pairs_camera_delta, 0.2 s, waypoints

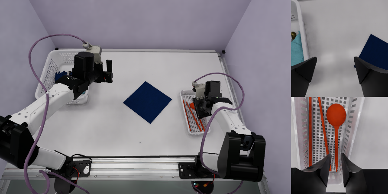R 282 86 906, -2 9 100, 97 -25 5, 21. L -206 -115 846, 16 -45 88, 99 10 -13, 86. Camera 869, 1 -52 -85

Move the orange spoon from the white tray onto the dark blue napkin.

R: position x=+0 y=+3 z=+24 rotation rx=+1.6 ry=+0.1 rz=+0.4 grip=-1 | L: position x=+0 y=+0 z=+0 rotation rx=-0.1 ry=+0.2 rz=+0.1
